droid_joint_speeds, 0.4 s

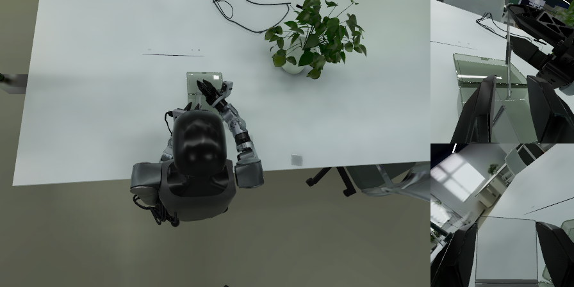R joints -34 -17 11 12 64 14 23, 383 -34 148, 77 64 8, 48 -49 -73, 50. L joints -2 2 -26 -18 -15 6 5, 297 -5 123, 92 -39 -1, -36 -87 35, 27. Camera -70 53 926, 25 -16 -95, -4 -99 16

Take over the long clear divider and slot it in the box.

[0.00, 0.00, 0.00, 0.00, 0.00, 0.00, 0.00, 0.90, -0.15, 0.01, -0.01, 0.10, -0.07, 0.02, 0.08, 0.68]
